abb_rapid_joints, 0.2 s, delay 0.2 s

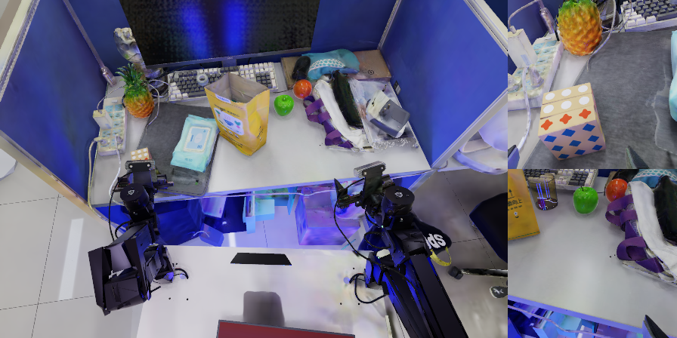R joints 10 23 19 -15 -11 -4, 245 -227 180, 87 34 -36, 36 -93 -2, 84. L joints 18 61 3 43 3 14, 294 395 111, 92 27 -28, 22 -95 -21, 64. Camera -167 28 949, 49 2 -87, 3 -100 -1
T_ROB_R: MoveAbsJ [10.4,23.3,18.5,-15.0,-10.8,-3.5], vmax, fine, tool0;
T_ROB_R: g_MoveTo 84.3;
T_ROB_L: MoveAbsJ [18.4,60.8,3.4,43.2,2.7,13.5], vmax, fine, tool0;
T_ROB_L: g_MoveTo 64.4;

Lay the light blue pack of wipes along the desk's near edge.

T_ROB_R: MoveAbsJ [10.7,23.6,18.6,-14.5,-9.6,-4.1], vmax, fine, tool0;
T_ROB_R: g_MoveTo 84.7;
T_ROB_L: MoveAbsJ [16.9,33.5,7.0,6.1,7.3,32.8], vmax, fine, tool0;
T_ROB_L: g_MoveTo 53.2;
